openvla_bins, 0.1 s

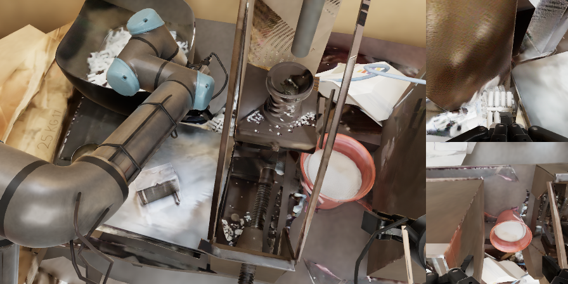R 297 124 638, 11 -2 99, -98 -16 10, 88. L -15 -71 1095, 45 63 64, -51 76 -39, 0. Camera 968, 0 -46 -89

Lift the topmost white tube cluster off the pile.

128 128 128 128 128 128 255 133 131 129 128 129 128 0
